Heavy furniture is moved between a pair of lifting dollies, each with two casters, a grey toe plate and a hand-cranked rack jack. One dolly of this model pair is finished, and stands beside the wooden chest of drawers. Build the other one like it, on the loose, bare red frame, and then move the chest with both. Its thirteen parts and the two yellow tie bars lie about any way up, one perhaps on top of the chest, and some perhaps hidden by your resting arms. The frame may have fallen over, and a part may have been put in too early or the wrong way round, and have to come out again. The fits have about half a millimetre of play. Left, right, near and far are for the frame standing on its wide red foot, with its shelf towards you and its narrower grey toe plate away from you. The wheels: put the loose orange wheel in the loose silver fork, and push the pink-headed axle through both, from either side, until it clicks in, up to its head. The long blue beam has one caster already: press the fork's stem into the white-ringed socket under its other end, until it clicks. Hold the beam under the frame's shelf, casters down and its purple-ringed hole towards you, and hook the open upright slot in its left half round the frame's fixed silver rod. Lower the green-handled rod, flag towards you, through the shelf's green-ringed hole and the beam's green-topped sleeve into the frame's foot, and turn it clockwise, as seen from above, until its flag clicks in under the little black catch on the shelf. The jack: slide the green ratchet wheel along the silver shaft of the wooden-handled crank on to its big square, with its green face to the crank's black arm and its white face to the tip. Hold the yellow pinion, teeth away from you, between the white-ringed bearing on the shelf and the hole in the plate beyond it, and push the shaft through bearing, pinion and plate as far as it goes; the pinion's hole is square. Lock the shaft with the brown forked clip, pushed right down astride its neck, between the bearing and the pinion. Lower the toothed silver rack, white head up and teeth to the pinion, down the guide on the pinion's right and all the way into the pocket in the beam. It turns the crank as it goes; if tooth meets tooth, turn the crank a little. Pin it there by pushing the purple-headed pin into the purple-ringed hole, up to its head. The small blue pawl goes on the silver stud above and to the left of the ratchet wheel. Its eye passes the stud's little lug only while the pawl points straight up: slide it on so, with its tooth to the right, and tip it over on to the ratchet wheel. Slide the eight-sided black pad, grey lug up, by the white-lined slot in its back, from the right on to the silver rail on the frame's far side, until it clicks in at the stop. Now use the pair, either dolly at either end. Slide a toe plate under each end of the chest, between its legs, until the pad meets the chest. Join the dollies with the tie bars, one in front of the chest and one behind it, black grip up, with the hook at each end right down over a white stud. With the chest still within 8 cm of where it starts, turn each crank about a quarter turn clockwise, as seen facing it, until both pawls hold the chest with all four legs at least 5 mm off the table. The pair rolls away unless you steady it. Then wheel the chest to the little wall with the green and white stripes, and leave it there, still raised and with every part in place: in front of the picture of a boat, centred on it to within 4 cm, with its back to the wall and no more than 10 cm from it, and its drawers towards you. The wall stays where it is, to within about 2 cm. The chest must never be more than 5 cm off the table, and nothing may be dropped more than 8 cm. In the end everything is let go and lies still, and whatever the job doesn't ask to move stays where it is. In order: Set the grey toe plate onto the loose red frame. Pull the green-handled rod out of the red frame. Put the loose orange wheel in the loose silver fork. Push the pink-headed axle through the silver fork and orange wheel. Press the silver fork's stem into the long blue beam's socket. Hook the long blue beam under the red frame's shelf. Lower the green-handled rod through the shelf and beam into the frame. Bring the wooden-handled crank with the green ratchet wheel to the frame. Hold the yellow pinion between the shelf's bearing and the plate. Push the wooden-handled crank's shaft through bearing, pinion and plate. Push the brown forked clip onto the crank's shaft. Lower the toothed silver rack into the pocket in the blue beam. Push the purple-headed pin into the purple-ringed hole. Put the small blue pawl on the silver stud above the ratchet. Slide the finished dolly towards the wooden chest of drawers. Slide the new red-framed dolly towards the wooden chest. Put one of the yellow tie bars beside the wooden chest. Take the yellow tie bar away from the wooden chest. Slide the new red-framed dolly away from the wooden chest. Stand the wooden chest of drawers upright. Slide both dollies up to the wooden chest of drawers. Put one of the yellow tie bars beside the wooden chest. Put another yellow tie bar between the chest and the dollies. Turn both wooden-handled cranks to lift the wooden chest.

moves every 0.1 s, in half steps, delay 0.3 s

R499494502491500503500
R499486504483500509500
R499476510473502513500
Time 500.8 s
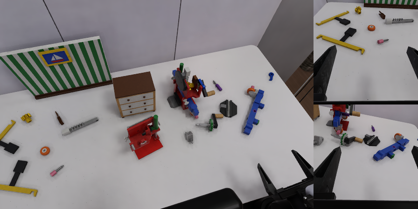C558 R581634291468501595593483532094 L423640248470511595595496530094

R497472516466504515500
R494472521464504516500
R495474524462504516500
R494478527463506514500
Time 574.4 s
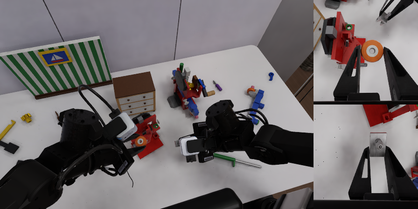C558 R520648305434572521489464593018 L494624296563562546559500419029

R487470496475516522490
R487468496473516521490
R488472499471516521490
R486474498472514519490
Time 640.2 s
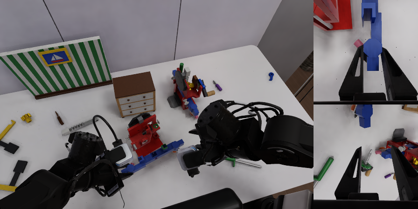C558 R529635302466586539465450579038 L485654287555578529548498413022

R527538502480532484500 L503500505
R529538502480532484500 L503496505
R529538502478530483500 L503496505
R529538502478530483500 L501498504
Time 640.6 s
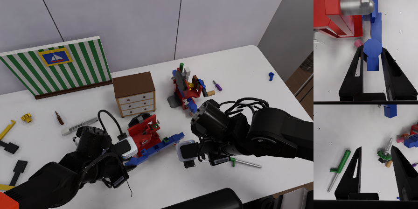C558 R535642302483594531479466592038 L486655291554578531551499414022

R527538502478532483500
R527538500478532483500
R527538502480528484500
R525534501482524484500
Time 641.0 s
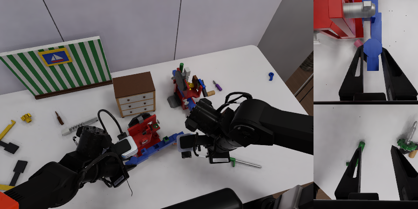C558 R541648302499598519497481598038 L486655292554578532551500414022

R518526501485520487500
R514522502488516492500
R510518503491512495500
R510516501493512494500
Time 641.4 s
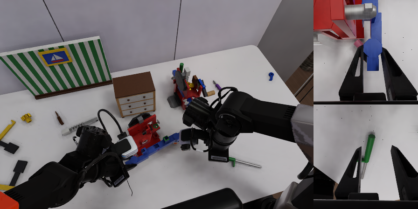C558 R547654301511599506513492599038 L486655292554578532551500414022

R511514499493510494500
R511514499492510493500
R511514499491510495500
R506514500493508496500
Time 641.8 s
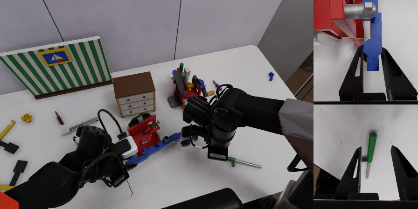C558 R549657302514599501520496598038 L486655292554578532551500414022

R502508501497504497500
R500504500
hold
hold
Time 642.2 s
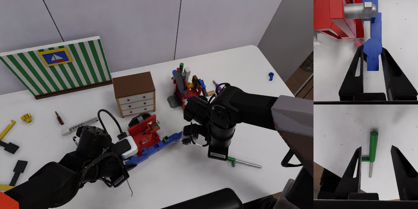C558 R550658302517599496524500597038 L486655292554578532551500414022

hold
hold
hold
hold
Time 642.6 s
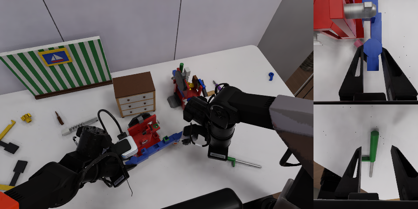C558 R550659301517598496524500597038 L486655292554578532551500414022

hold
L501502504499498498490
L501506511499496498490
L500510513499494498490
L499508510
L495504511
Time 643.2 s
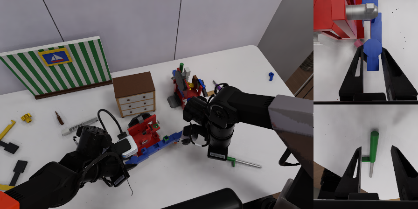C558 R550659301517598496524500597038 L486655293554577533552500414022

L492502512
L494500515
L494498513
L492500512
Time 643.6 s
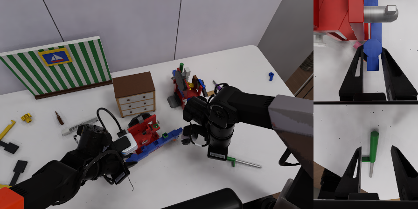C558 R550659302517598496524500597038 L486656295554577534554499416022

L490500514
L492500514
L492500514
L496500507
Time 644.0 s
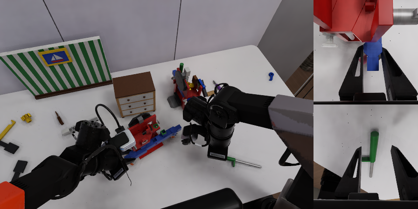C558 R550659302517598496524500597038 L484656298554577534554499416022

hold
hold
hold
L495500503
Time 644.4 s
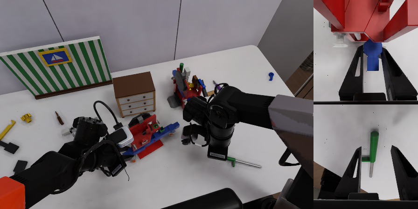C558 R550659302517598496524500597038 L483656299554577534554499416022

L492500506502500501490
L490500512
L490500514
L493500510
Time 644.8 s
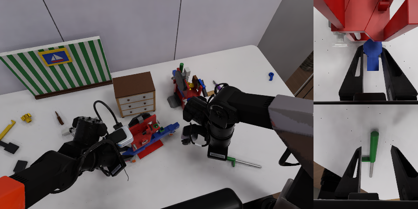C558 R550659301517598496524500597038 L483656300554577534554499416022

L491500503
L488498497
L488498497
L490498493
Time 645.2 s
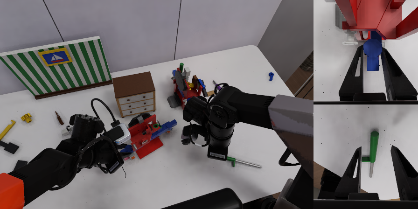C558 R550659301517598496524500597038 L481656301554577534554500416022

L488498490
L490498493
L493498496
L497498497
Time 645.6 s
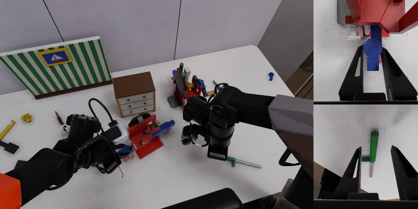C558 R550659302517598496524500597038 L479656301554577534554500416022

L499498498
L499498498
L499498498
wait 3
R502514499502502501492
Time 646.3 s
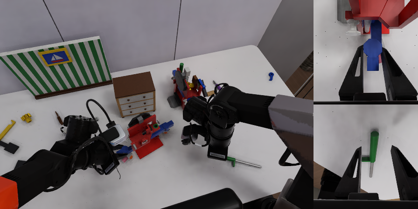C558 R550659302517598496524500597038 L478656301554577534554500416022

R506526495504502501492
R510530495504500501495
R508522494
R507516498
R506514500
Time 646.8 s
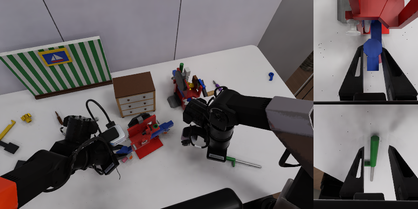C558 R551663301517599496526499597031 L478656300554577534554500416022

R506514500
R506514500
R506516500
R506512500
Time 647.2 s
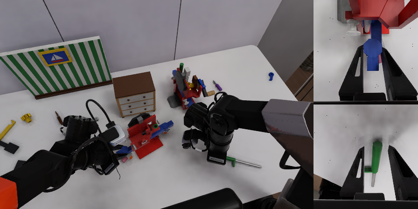C558 R551666301516599497526499597031 L478656300554577534554500416022

R506506502
R506502502
R506502502501500496470
R506502502501500496470
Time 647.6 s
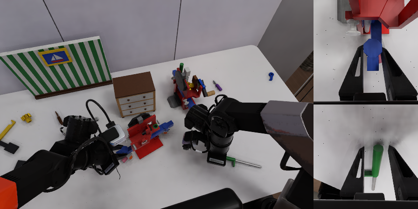C558 R551667301515599497526499597031 L478656300554577534554500416022

R504504501501500498483
R502502501500500500489
R502502501501500498489
R502502501501502498489
